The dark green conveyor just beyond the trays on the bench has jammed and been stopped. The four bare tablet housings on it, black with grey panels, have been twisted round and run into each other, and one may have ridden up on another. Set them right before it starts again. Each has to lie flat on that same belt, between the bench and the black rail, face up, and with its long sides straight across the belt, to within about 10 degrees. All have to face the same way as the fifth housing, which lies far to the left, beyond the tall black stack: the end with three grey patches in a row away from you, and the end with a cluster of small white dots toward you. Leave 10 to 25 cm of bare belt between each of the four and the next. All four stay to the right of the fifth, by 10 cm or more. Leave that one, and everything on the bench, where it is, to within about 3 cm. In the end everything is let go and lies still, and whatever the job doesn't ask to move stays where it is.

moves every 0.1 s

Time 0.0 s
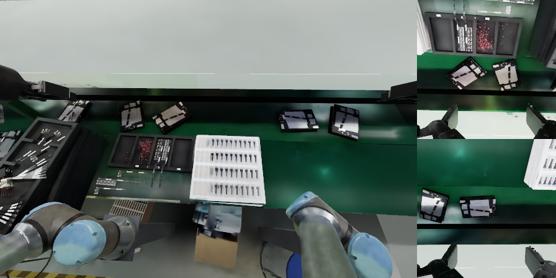C563 R623589324500587549400498504087 L389590331503589546400502503087

R502505501500501501478 L500504501500499499478
R505510502499502502478 L500508503499498498478
R508521507498503503460 L500518507499496497460
R511528510498503504473 L500525510498495497473
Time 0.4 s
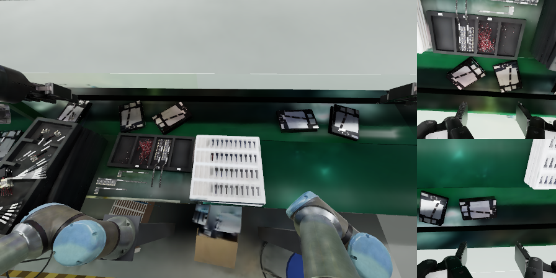C563 R625594326499588548400495507058 L389594332504589545400504500058

R513540515498504505460 L500536514498494496460
R515545517498505506471 L500541517498494495471
R516555522498506506460 L501549521498493494460
R518559523498507506472 L501553523498492494474
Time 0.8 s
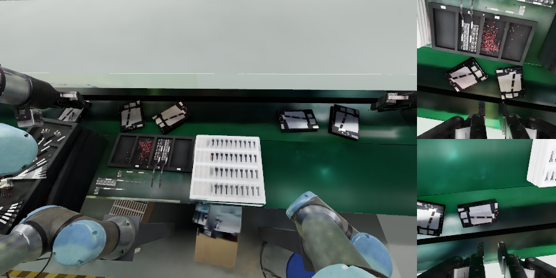C563 R631611333496589546402489514013 L390610339506590544401511491013

R519565526499507507479 L501559526498492494480
R520567527499507508494 L500562527498492493495
R521570529499507509500 L500565528498491493500
R522572530499507509500 L500566529499490493500
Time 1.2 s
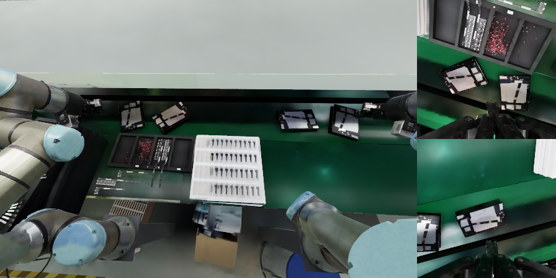C563 R638636343491589545405479523000 L390633349509590543404519480001

R523573532499508509500 L501568530499490493500
R523574533499508509500 L501569531499490492500
R523573534499508509500 L501569532498490492500
R522573534500507509500 L501569532498490492500
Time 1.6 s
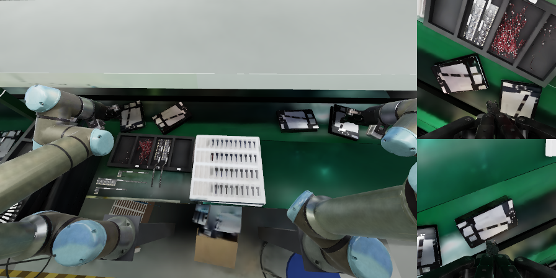C563 R647663355486588546411469532000 L390658361512590543409528468001

R523571536500508509500 L500568533498491492500
R524570537499508509500 L500568532498491492500
R524566537498508509500 L500565533498490492500
R522563537498507509500 L501563533498490492500
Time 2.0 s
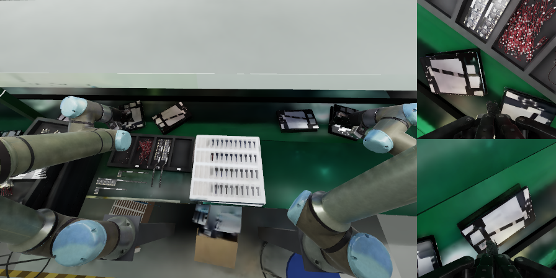C563 R656689369481587546418460541000 L391682373516589542417536456001

R521557537497507509500 L501559534498491493500
R521554538496507508500 L501557533497491493500
R520547538494506507500 L500552532496492494500
R518542537493506507500 L500548531495492494500
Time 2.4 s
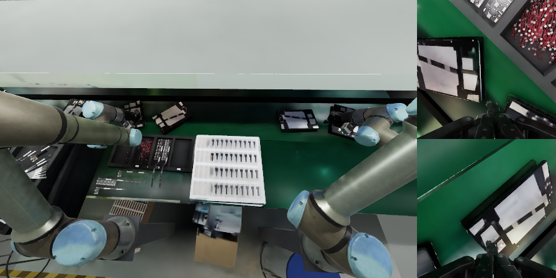C563 R664707383476587543427454550000 L391703385519589541426540446001

R516533536490505505500 L500540530494493495500
R515527535488505504500 L500536529493493495500
R513518533486504502500 L500528526492494497500
R512513530486504501500 L500523525491495498500
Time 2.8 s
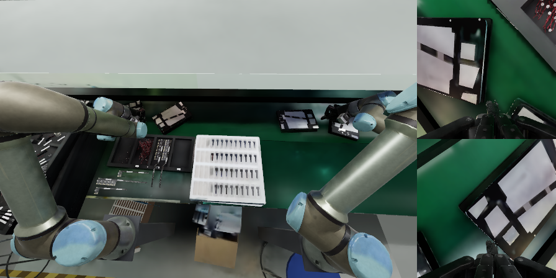C563 R669716396474591531432460561000 L391715396521592534433539437001

R508506524487502500500 L500513520490496499500
R506503519489502500500 L499508517490497500500
R503500510494501500500 L499503509494498500500
R501501504 L499502504
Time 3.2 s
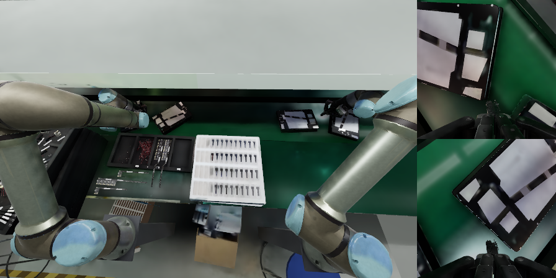C563 R671717402475595521434467567000 L391718401520595525435532431001

hold
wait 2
R501513500497501498500 L498512499497499502500
R501526500495503495500 L497523500495498504500
R501533501493504494500 L498530501494497506500
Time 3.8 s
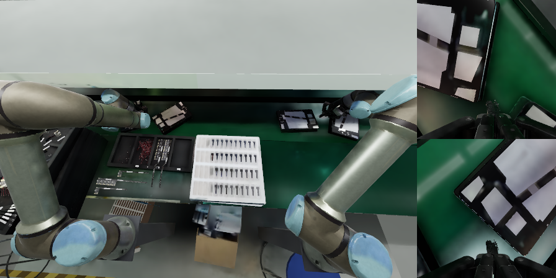C563 R672723402479596517434473570000 L390723401517596522436527428001

R499531500494504494500 L501529502494498505500
R498523500494503495500 L503522502495498505500
R496516500495503495500 L504516502495498504500
R495507500496503496500 L506507503496498504500
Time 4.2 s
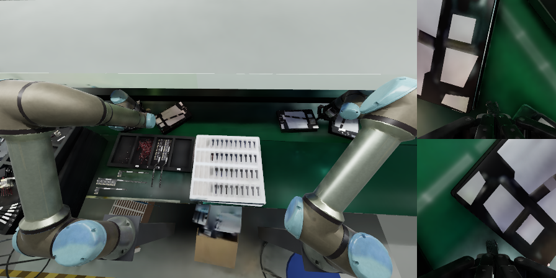C563 R671730402486598511435482574000 L391731402510598516437519425001

R493502500496503496500 L507502505497499503500
R494499500497503496500 L507499507498499503500
R495498502497502496500 L506499508498499503500
R494497504498502497500 L510499515498499502500
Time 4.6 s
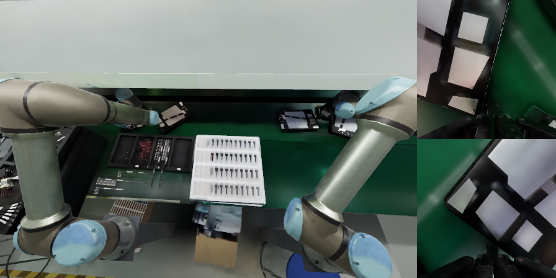C563 R669731402491599507437488577000 L393731404506599513437514423001

R490497506498502497500 L515499522499500502500
R485498508498502498500 L524499531
R482498511 L530500535
R481499512499501499500 L537500537500501501500
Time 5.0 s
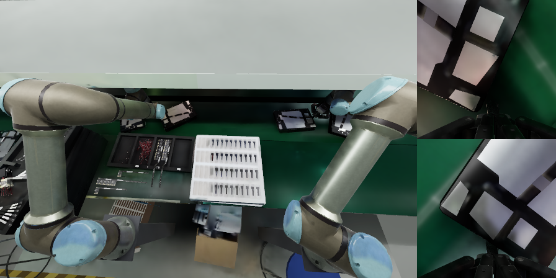C563 R663730405493600506439491578000 L401730415505599512437513423000

R480500511 L540500535501501502500
R480500512500501498500 L544500531
R479500512 L546500527501501501500
R480501512 L548500523501502500500
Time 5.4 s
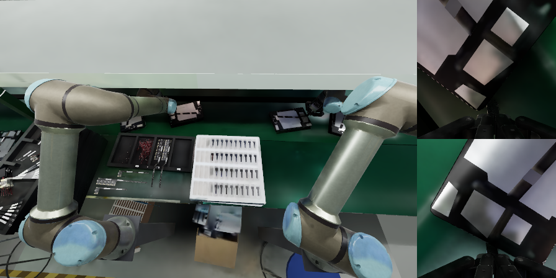C563 R656730409495600506439493579000 L417730427503599514436513424000

R480500512 L550500520
R479501512 L551500516501502500500
R479500512501500500500 L552500514500503501500
R479501511502500500500 L552499511500503501500
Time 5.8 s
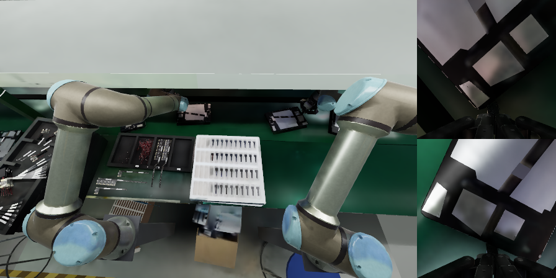C563 R649730413495600506439492579000 L435730433503599514434513426000

R479500510 L553499510499503500500
R478501509502500501500 L554500506499503500500
R478501509502499502500 L554500504498504500500
R477501510503499502500 L555500501497504500500
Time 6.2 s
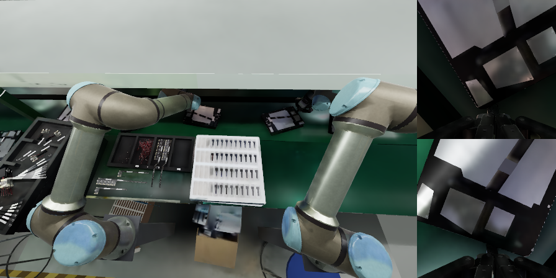C563 R641730417494599509439489578000 L455730435504599512431512429000

R477501508 L554499500497503499500
R477500508503500501500 L555499498497503499500
R477501507502499502500 L554499498497503499500
R477501506503499502500 L554500498497504500500
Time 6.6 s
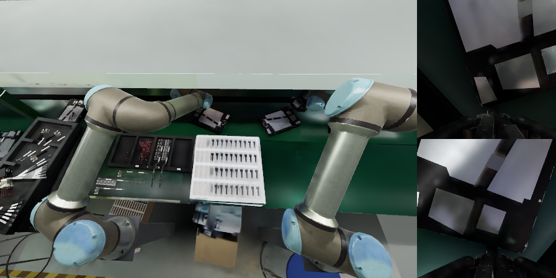C563 R633730420492599512438485577000 L474730435505600508428510431000

R477500506502499502500 L554500499497504500500
R477500504502500502500 L554500498497504500500
R477498504502499502500 L552499498497503500500
R482499503502499502500 L541500497497503500500
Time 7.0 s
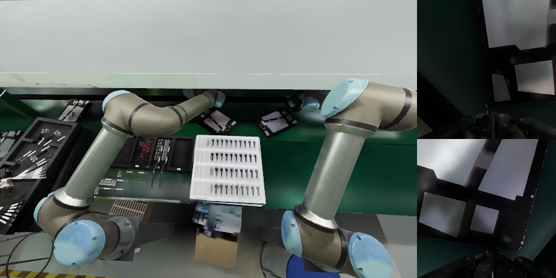C563 R625730421490598515438482576000 L493729435505600505425507434001

R486498503502499502500 L531500497498503500500
R495493503 L516497496497503500500
R499489502502500502500 L508494496497503501500
R502490502 L503496495497502501500
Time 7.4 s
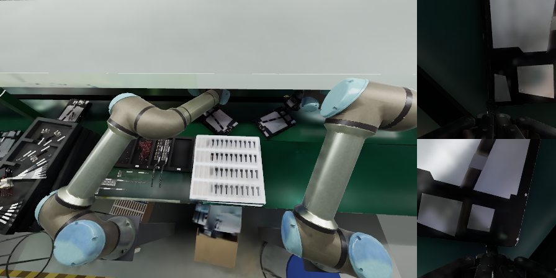C563 R622728422487598517438479576000 L498727436505600503423506436001

R501495502 L502501495
L502503495
L502503495
L502503495
L502503495
L502503495
L502503495
L502503495
L502503495
L502503495
L502503495
L502503495
R504495500503500501500 L499498497503500502499
R508490501505500502500 L496494499507500505499
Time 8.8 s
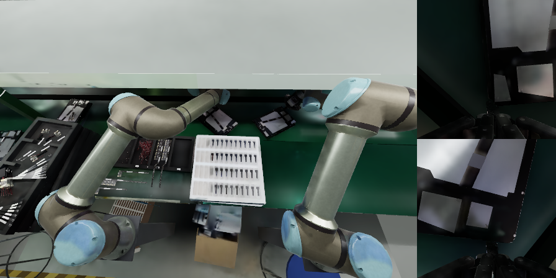C563 R623726422486597519438476575000 L496727436503600505423506436001

R512483502508500504500 L494484502512500508499
R514478503508500505500 L494478505514500509500
R510479500510494505522 L490480505514499510522
R504484498510489503522 L489486502513497510522
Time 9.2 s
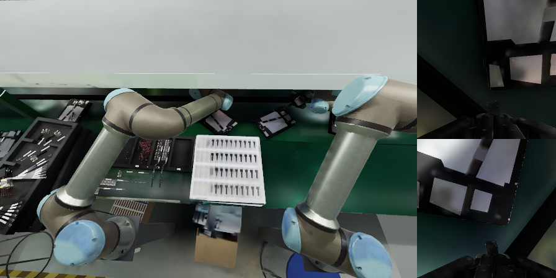C563 R627719423480593529437465569007 L493721437491597521423507436008

R495491495511481500540 L487492497511495509540
R491493495511478498531 L487494494509494508530
R484497492512472494540 L486497491506493506540
R480498491512470492536 L486499489505493505531
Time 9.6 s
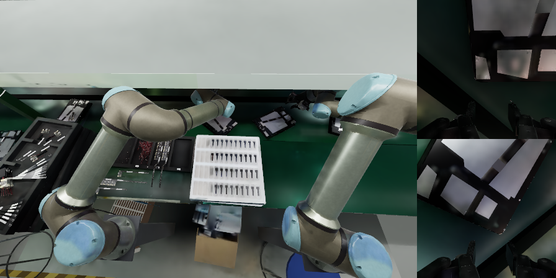C563 R623717421473590535419460542050 L487721435479593530428506431052

R472501488511466490538 L485500487503491504536
R468502488510464489525 L486500485501491503524
R464503485509461487516 L486498482499490502513
R463502483509460487500 L487496480499490501500
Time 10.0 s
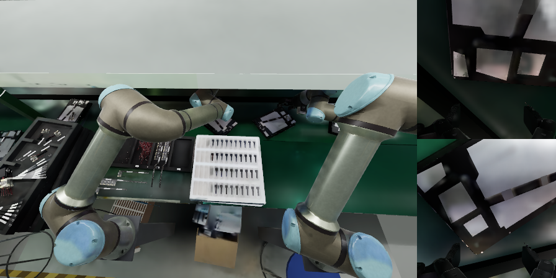C563 R611718416470589534405470494082 L481721429472592528437504423082

R460502480508459486500 L488495479498488499500
R458504479507458486500 L488496478498488498500
R456506478505457486500 L490498477497488496500
R456507478504457486500 L489498478497488495500
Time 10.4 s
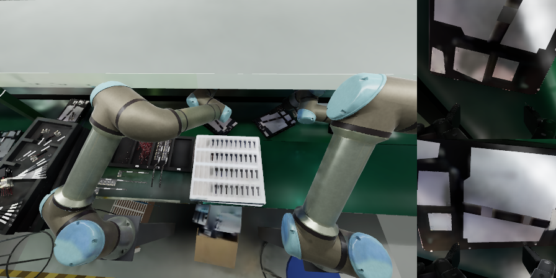C563 R596719409470592525419489442082 L477721420471594520449503414082

R456506478502458487500 L492499478496487493500
R456506478502458487500 L492500479496487492500
R459504479500459487500 L495501480495487491500
R461503481500460486500 L496501482495487490500
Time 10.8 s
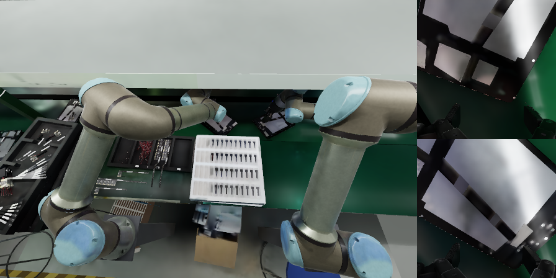C563 R580721401477597511459501409082 L474722412479597510465502406082

R465502483498463486500 L499501485495487489500
R467502485498464487500 L500502486496487488500
R473502488499468487500 L502501490496489489500
R477503489499470487500 L503500492496490489500
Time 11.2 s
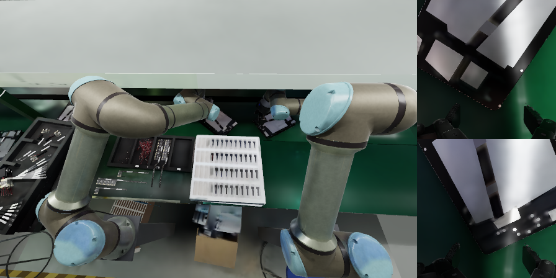C563 R568721395491600502503503400082 L474723407492600502480500402082

R483504492499477489500 L504498495496492491500
R487505494499481490500 L504498496497493492500
R494504496500490495500 L503497499499496496500
R498503498500495498500 L502498500
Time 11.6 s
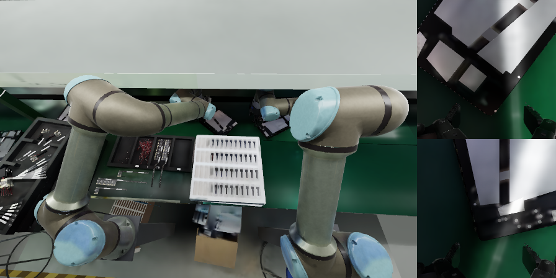C563 R564722394501600501524501403082 L475723406500600498488498401082

R501502499 L501497501
L501498501
R501502499 L501498501
R501502499 L501498501
R500502499 L501498500
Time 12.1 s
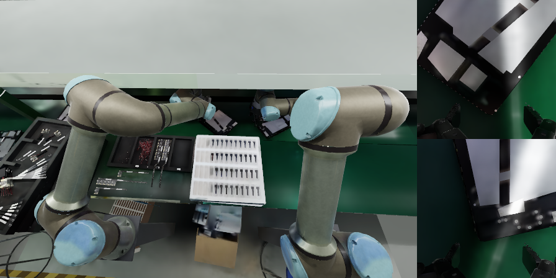C563 R564722394501600501525501403082 L475723406500600498488498401082

L501498500
hold
hold
hold
R501509499499500500500 L500510500500498500500
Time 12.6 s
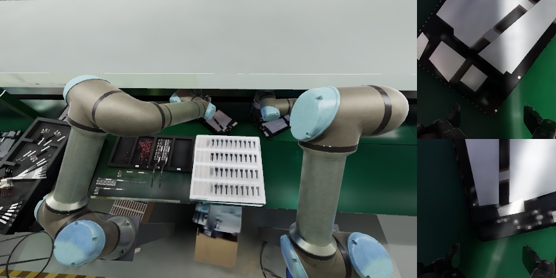C563 R564723393501600501525501403082 L475723406500600499488499401082

R503517497498500500500 L499520501500496500500
R504524497 L499528500499496500500
R504525499499500500500 L500528500
R504520500 L502522500
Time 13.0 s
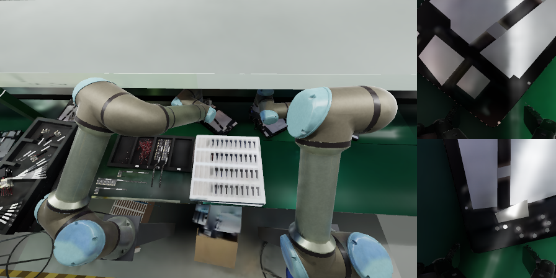C563 R565731392501600499525499403082 L476731406500600498491498400082

R505514499 L503517501
R508505499 L507508500
R510502497 L510504500
R512498497499498500500 L511501502
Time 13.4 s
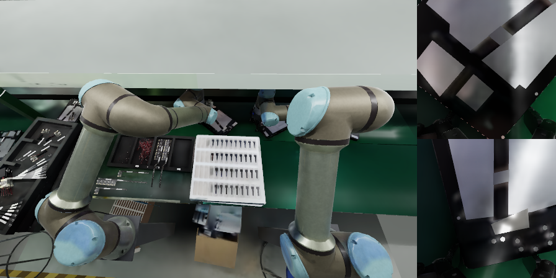C563 R568734391501600498525498403082 L478734407500600498491498400082

R512496498 L509502504500502500500
R520495497500494500500 L514502508500506500500
R528496494501492500500 L520502512500509499500
R543495491501486500500 L532502518499513499500
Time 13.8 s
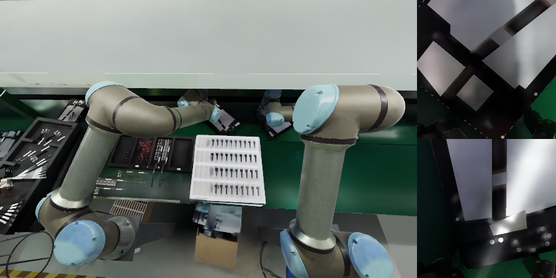C563 R576734389500600498533498406082 L484733410501600498484499401082

R551496488500483500500 L540502520499516499500
R557495486500480500500 L547502520500518499500
R557496485500479500500 L547502518500518498500
R557495483501478500500 L548502516500518498500
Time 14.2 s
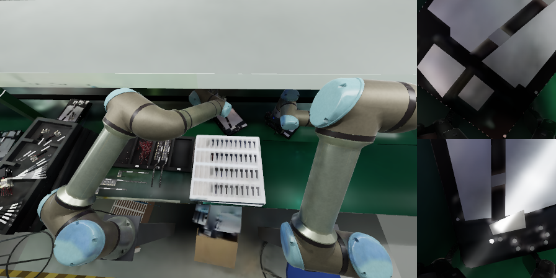C563 R596733383500600498556498417082 L501733418503600498462499408082

R556496482500477500500 L549502514500518498500
R554495480500477501500 L551502510501518497500
R552495479500476501500 L551502508502519496500
R551495478501477500500 L551502506503519496500
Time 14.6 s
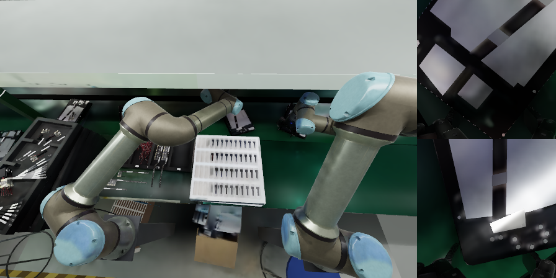C563 R615732376500600498578499438082 L520732423506600499441503419082

R551496478501477500500 L551501506504519496500
R551496481500477500500 L549500505505518496500
R551496484500477500500 L548500505506518496500
R540496490500482500500 L537500504506514496500
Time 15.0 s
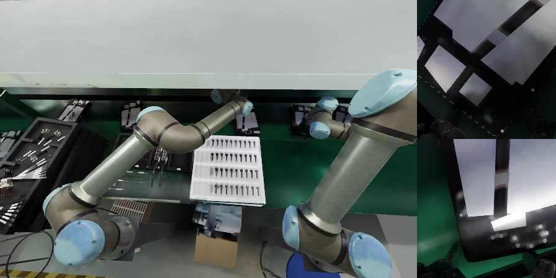C563 R633731369500600498593499463082 L538731425512599505425512435082

R531496493501488500500 L528501503506510497500
R514492496500494500500 L511497503504505498500
R504488497 L503494503503502499500
R498490499 L497495502
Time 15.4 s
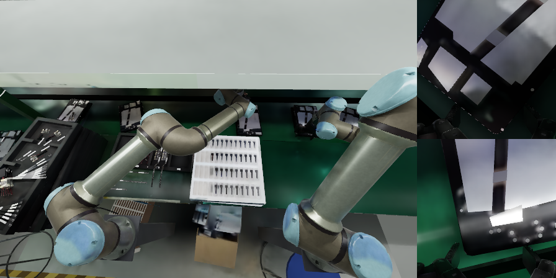C563 R638729367500600498596499471082 L543730426515598509421517442082

R499495500 L498496503
L498499501
R501498501 L498500501
R501498501 L498501501
